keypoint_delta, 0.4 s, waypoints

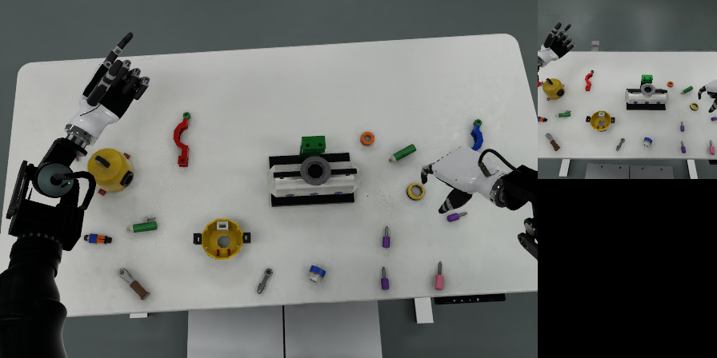R 314 885 247, -39 88 -26, -38 10 92, 54, tips -42 114 191, -42 184 204, -49 122 151, -69 128 142, -89 134 133. L -242 700 450, 44 -73 52, -7 55 83, 103, tips 35 64 194, 36 194 203, 44 111 155, 65 115 148, 87 119 142. Camera 959, 0 95 30, 100 0 0

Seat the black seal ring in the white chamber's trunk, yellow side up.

R488536515520521523515507531
